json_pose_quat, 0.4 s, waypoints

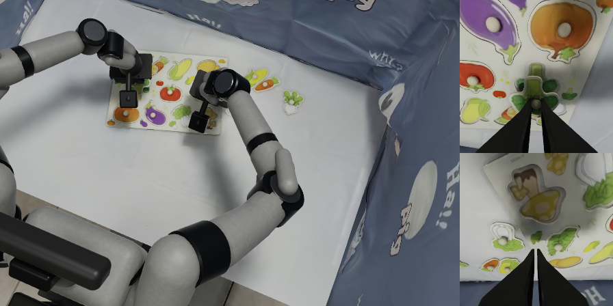R 501 -28 41, 25 -1 -97, 2 100 0, 3. L 462 184 39, 2 2 -100, -37 93 1, 12. Camera 22 -247 1278, 27 10 -96, 37 -93 1
{"right": {"position": [0.501, -0.028, 0.041], "rotation": [0.127, 0.009, 0.992, -0.002], "gripper": 0.003}, "left": {"position": [0.462, 0.184, 0.039], "rotation": [0.014, -0.189, 0.982, 0.008], "gripper": 0.012}}

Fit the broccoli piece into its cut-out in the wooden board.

{"right": {"position": [0.499, -0.027, 0.028], "rotation": [0.127, 0.010, 0.992, -0.002], "gripper": 0.004}, "left": {"position": [0.464, 0.185, 0.038], "rotation": [0.014, -0.182, 0.983, 0.009], "gripper": 0.000}}
